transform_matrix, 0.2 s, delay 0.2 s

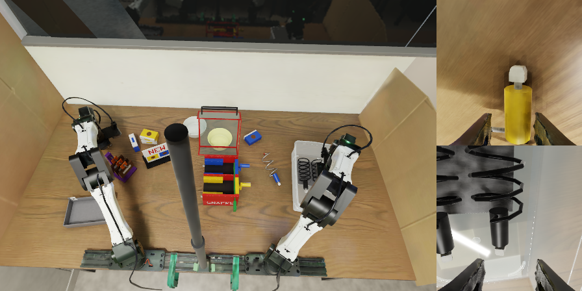R 318 -487 98, -2 -14 -99, -10 -99 14, 39. L 488 519 33, 21 19 -96, -71 -64 -28, 33. Camera -112 -36 1008, 54 0 -84, 3 -100 2
right matrix: 0.995 -0.095 -0.018 0.318 -0.097 -0.985 -0.142 -0.487 -0.004 0.143 -0.990 0.098; gripper: 0.039
left matrix: 0.672 -0.710 0.210 0.488 -0.740 -0.645 0.190 0.519 0.001 -0.283 -0.959 0.033; gripper: 0.033

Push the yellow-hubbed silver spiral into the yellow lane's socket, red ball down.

right matrix: 0.995 -0.095 -0.019 0.317 -0.097 -0.985 -0.141 -0.487 -0.005 0.142 -0.990 0.098; gripper: 0.040
left matrix: 0.669 -0.715 0.200 0.488 -0.743 -0.644 0.181 0.519 -0.001 -0.270 -0.963 0.019
